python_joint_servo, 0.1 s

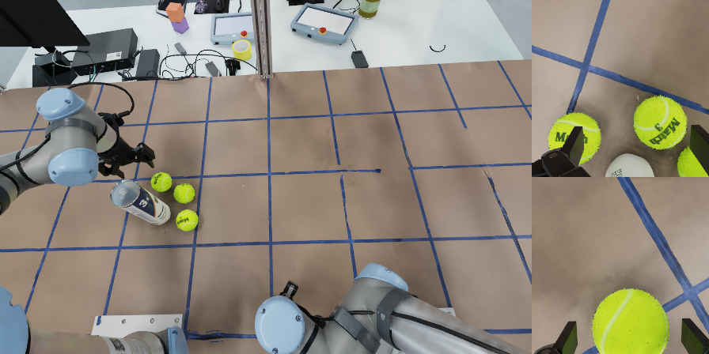R joints 139 -91 140 -140 -91 171, 133 -21 41, 0 0 -100, -85 53 0, 87. L joints -72 -102 -112 -56 90 -4, 529 403 109, 0 0 -100, 36 -93 0, 88. Camera 183 -28 784, 41 4 -91, -2 -100 -6
right.servo_j([2.425, -1.587, 2.450, -2.438, -1.583, 2.984])
right.gripper.move(0.087)
left.servo_j([-1.258, -1.775, -1.953, -0.972, 1.574, -0.066])
left.gripper.move(0.088)

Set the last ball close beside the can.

right.servo_j([2.427, -1.532, 2.469, -2.509, -1.583, 2.983])
right.gripper.move(0.083)
left.servo_j([-1.132, -1.780, -1.857, -1.059, 1.571, 0.060])
